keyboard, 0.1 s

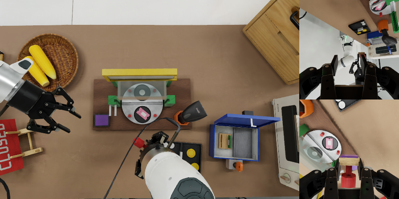R -17 614 -71, -22 97 12, -53 -1 -85, 34. L -233 564 6, 64 60 -47, 59 1 81, 48. Camera 870, -1 99 13, 100 1 0

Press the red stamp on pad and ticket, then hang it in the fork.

R> a14 f2 w1 j1 x34
